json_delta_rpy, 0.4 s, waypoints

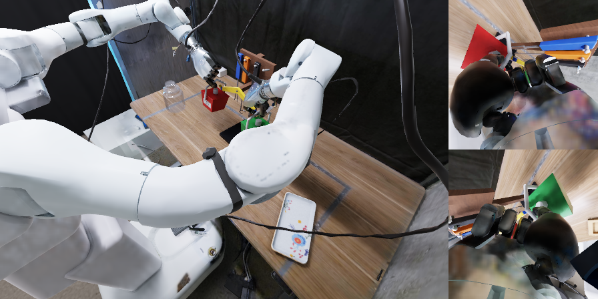R 606 -131 273, 41 -1 -91, -4 -100 -1, 0, tips -15 -157 236, -17 -163 236, -5 -142 145, 21 -138 143, 37 -147 131. L 616 159 270, 54 -2 -84, -3 -100 1, 0, tips -36 162 223, -37 171 222, -20 154 132, 0 155 130, 15 166 116. Camera 142 -497 750, 40 50 -76, 77 -64 -1

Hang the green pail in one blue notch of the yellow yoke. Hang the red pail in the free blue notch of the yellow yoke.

{"right": {"position": {"x": -0.3, "y": 34.9, "z": -6.8}, "rotation": {"roll": -0.3, "pitch": 0.1, "yaw": 0.1}, "thumb": {"thumb_x": -0.1, "thumb_y": 0.1, "thumb_z": 0.1}, "index": {"index_x": 0.0, "index_y": 0.1, "index_z": -0.1}}, "left": {"position": {"x": -1.3, "y": -34.6, "z": -5.6}, "rotation": {"roll": -0.1, "pitch": 0.0, "yaw": -0.3}, "thumb": {"thumb_x": -0.2, "thumb_y": -0.5, "thumb_z": 0.3}, "index": {"index_x": 0.1, "index_y": -0.3, "index_z": -0.2}, "middle": {"middle_x": -0.1, "middle_y": 0.1, "middle_z": -0.1}, "ring": {"ring_x": -0.1, "ring_y": 0.1, "ring_z": -0.1}}}
